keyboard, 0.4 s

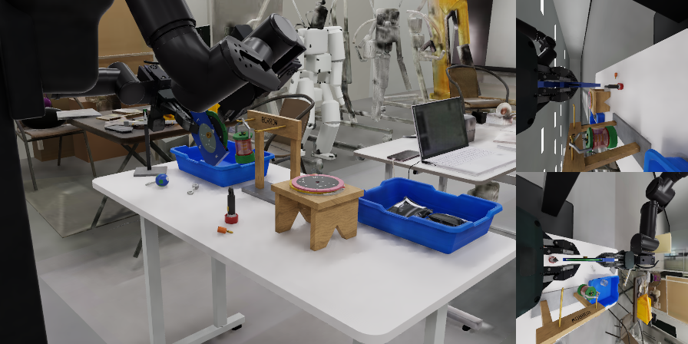R -80 252 1293, -51 66 54, 72 -1 69, 23. L -167 300 1388, 62 41 -67, 73 0 68, 12. Camera 540, 0 30 96, 100 1 0

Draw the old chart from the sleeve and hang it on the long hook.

R> a5 f8 w5 x1 L> x12
